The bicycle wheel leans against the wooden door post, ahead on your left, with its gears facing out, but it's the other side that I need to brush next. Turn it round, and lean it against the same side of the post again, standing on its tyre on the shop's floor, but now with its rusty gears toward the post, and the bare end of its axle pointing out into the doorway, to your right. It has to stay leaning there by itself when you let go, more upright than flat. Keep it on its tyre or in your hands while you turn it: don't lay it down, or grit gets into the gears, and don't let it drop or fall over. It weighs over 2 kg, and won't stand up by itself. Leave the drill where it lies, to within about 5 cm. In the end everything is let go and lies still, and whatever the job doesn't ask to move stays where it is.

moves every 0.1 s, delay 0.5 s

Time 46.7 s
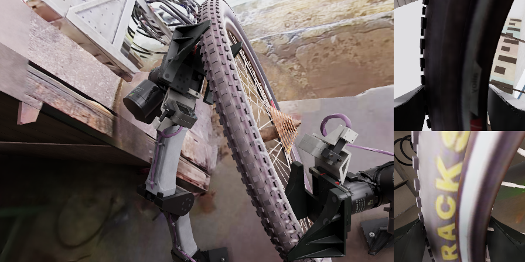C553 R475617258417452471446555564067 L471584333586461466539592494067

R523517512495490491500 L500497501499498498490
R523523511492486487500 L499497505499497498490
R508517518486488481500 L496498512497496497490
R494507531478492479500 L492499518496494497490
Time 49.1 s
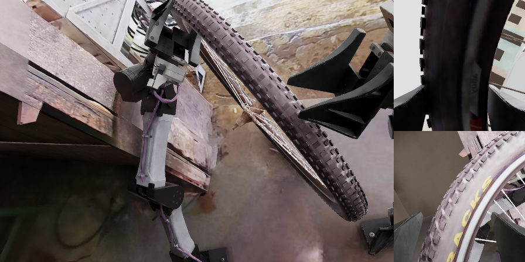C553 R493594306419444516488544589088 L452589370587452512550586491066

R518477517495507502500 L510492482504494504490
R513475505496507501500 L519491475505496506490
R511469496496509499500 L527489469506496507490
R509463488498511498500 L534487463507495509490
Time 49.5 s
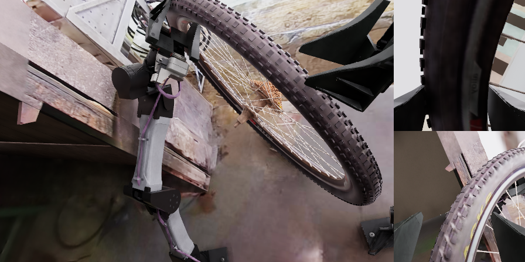C553 R499586314423443528501543590088 L449590375584454527550587494066

R505474489499507498500 L529488466507498507490
R497483486498504497500 L532488462508498508490
R493487484497502496500 L535490461508497509490
R490489480498502495500 L532489462508496509490
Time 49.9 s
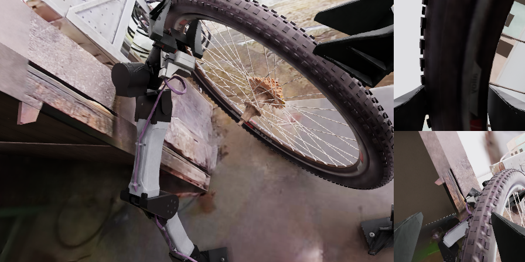C553 R505576317427443538512544589088 L450590375582457538547588499066

R491494484498501496500 L532490459509496509490
R496499494496499498500 L529490458509495508490
R500502504494499499500 L524491462508494508490
R502503508493499500500 L519493462508492507490
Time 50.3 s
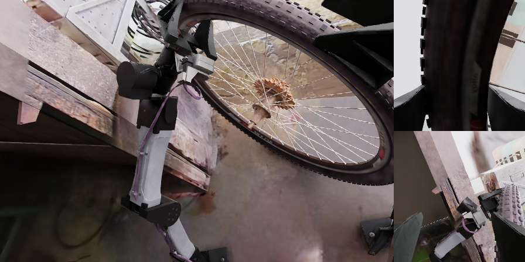C553 R505568311430443542521540589088 L458588369582460541541591505066

R503503509493498500500 L515492460509489506490
R502503507494498500500 L511494465508489506490
R502503508493498500500 L512495460509487507490
R503503508493498500500 L510496458509484507490
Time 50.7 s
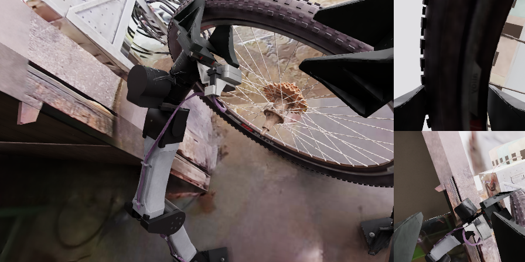C553 R501565303428443541524534591088 L472586356584465542532594514066

R502503507494498500500 L504497464508480506490
R503503508493498500500 L498499473507478506490
R503503508493498500500 L489501488504475504490
R502503508493498500500 L482501497501473503490
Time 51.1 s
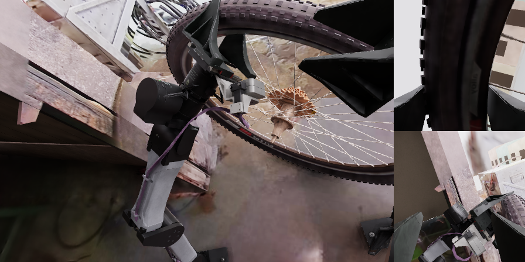C553 R501565303429444541525535590088 L476584348580465548527594522066

R502502508493498500500 L476502507499472502490
R502502507493497500500 L473502511498471501490
R502502507493497500500 L472503514497472501490
R502502508493497500500 L472503515497473502490
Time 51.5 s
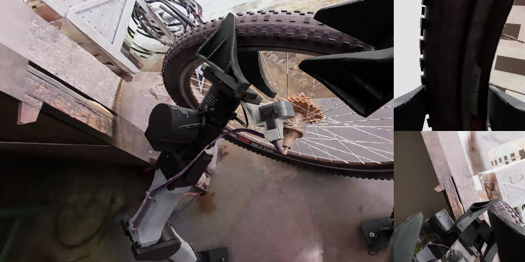C553 R501565303429444542525535590088 L481583335574464557519592533066

R502502508493498501500 L471503515496475502490
R502502507493498501500 L472503514496477502490
R502502506494498500500 L470504513496479501490
R502502506494498500500 L467505514495479501490
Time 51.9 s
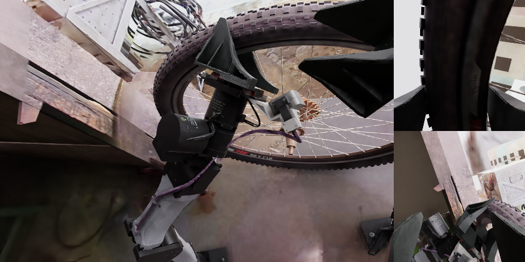C553 R501565303428444542525534590088 L475583337557464574512593535066

R501502506493497500500 L463506514495479500490
R502502506493497501500 L460506513495480500490
R502502506493497501500 L459507510495481500490
R502502506493497501500 L460506507495482500490
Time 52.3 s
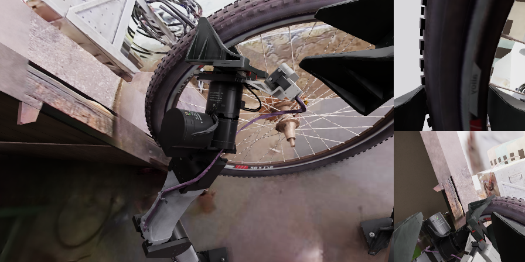C553 R501565304428444542525535590088 L466584344534467588507594533066

R502502507493498501500 L475503503497489502490
R502502507493498501500 L476503500498491501490
R501502506494497500500 L474503499498492501490
R501502506494497500500 L480500496498496501490
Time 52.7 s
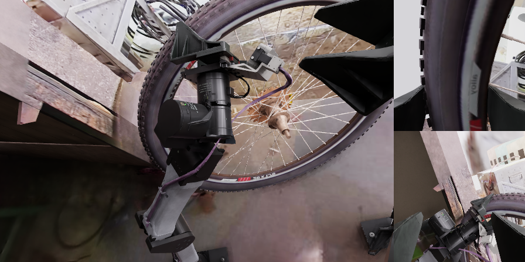C553 R501565304428444542525535590088 L452587350510472596504596527066

R502502506494498500500 L477501493498495500490
R502502506493498500500 L474501491498495499490
R502502507493497501500 L478500491499497500490
R502502506493497501500 L475500489499496499490
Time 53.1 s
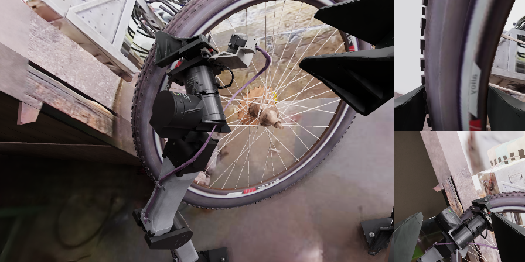C553 R501565304428444542525535590088 L436591354485478596503597522065

R502502506493497501500 L472501487499495498490
R502502506493497501500 L476499487499497498490
R502502507493497501500 L474500484500496498490
R502502507493497501500 L471500482500496497490
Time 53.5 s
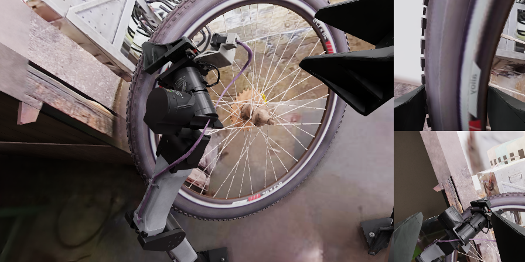C553 R501565304428444542526535590088 L426595354472483594504598519065

R502502507493497501500 L474499482501498497490
R502502506493497501500 L473499480501498496490
R502502507493497501500 L473498479502499496490
R501502506494498500500 L475497479503500495490
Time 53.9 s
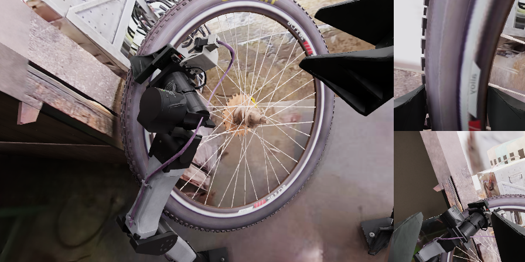C553 R501565304428444542526535590088 L415599352457488590505599515065

R501502504495498500500 L484492483503503496490
R501502504495498500500 L487491483504504496490
R501501504495498500500 L487490483504504496490
R501501504495498500500 L486491482504503496490
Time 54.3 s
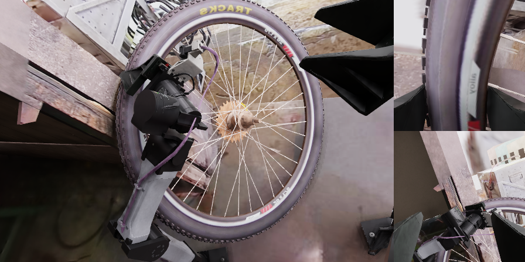C553 R501566304428444542525536590088 L404604349444493583506599512065

R501501504496498500500 L487490483504503496490
R501501504496499500500 L488489484504504496490
R501501505495499500500 L489489484505504496490
R501501504496499500500 L489488484505504496490
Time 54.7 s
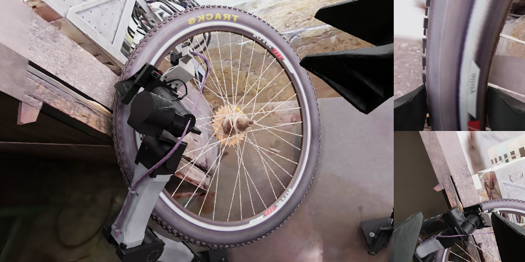C553 R501566304428445542525536590088 L398607346439496579508599511064

R501501504496499500500 L489488484505504497490
R501502504496499500500 L487489483505503496490
R501502504496499500500 L488489483504503496490
R501502504496499500500 L489489483504503496490
